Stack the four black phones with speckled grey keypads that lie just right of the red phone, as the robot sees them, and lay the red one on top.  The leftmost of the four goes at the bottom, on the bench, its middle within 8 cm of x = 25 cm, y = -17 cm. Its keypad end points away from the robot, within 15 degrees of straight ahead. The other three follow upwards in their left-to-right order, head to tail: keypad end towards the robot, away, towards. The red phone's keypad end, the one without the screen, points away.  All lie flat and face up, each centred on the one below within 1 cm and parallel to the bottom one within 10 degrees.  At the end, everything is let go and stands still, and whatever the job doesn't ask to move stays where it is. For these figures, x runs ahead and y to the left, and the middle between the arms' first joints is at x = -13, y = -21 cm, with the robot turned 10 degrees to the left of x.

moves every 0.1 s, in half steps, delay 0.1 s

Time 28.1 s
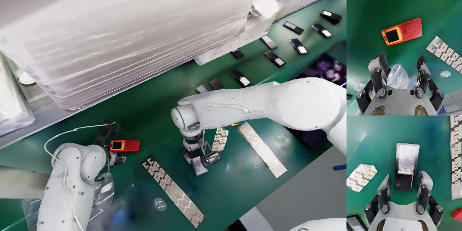C566 R530691284520590462411500454070e576582293 L450680284505596526597501477073e455607190

R497488510500526500500
R499498513500534500500
R499500518500538500500
R500500521500540500500
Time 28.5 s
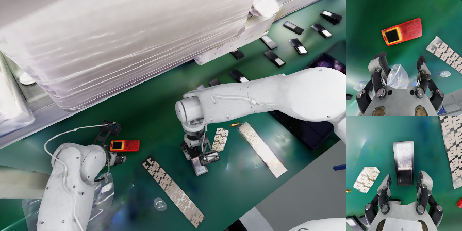C566 R529690288511591459403500475070e581580296 L450680284505596526597501477073e455607190

R501500519500540500500
R500500516500540500500
R499500518500540500500e529492514
R499500518500540500500e523488511
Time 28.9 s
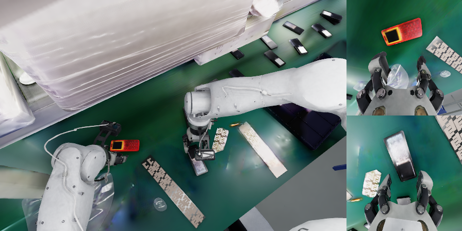C566 R528690291498591458400500504070e588580300 L450680284505596526597501477073e455607190

R502498524503538499500
R502498524500540500500
R500498521499540502500
R500498521500540500500e521486508
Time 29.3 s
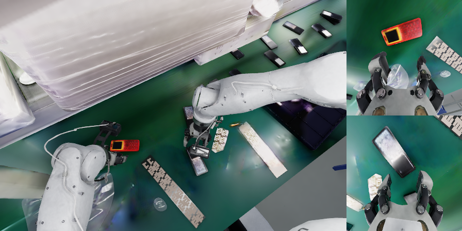C566 R528690297486591461405500533070e594579302 L450680284505596526597501477073e455607190

R501498519500538500500e515482506
R504498525501538498500
R502500524501540498500
R500500523501540498500
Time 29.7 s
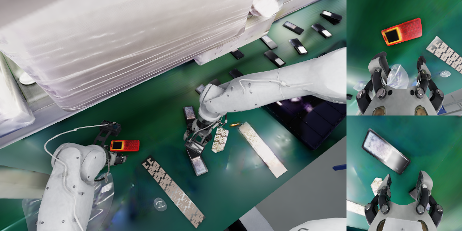C566 R528690301476591467419500558070e598577304 L450680284505596526597501477073e455607190

R500498521500538500500
R500498521500538500500
R500498521500538500500
R500498521500538500500
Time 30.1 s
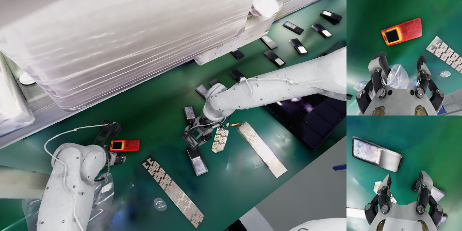C566 R528690305468591475438500579070e603576305 L450680284505596526597501477073e455607190

R501498522500540500500
R500496521500540500500
R500496521500538500500e529512506
R497498521500538500500e529516506
